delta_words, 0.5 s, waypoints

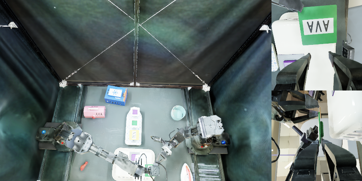R 147 1109 40, -72 0 -70, 0 100 0, 2. L 54 1100 10, 24 97 -1, -4 0 -100, 34. Camera 1255, 2 90 43, 100 -2 0

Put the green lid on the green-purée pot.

R right 1 up 1 away 2 tipaway 0 close 2 L left 1 away 2 tipaway 0 close 1
